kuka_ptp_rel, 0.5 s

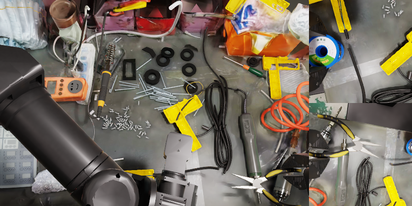R joints -14 -136 35 -151 -42 9 33, 240 -289 132, 7 20 -98, 98 16 10, 16. L joints 82 159 67 -149 166 -30 76, 177 -16 78, 3 -1 -100, -19 -98 0, 57. Camera 161 22 749, 35 2 -94, 5 -100 0

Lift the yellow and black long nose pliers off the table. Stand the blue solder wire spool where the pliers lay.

R: GRIP(0.0)
L: PTP_REL {A1 4.18, A2 4.62, A3 0.51, A4 2.84, A5 -1.04, A6 -9.05, A7 1.87}
L: GRIP(16.4)
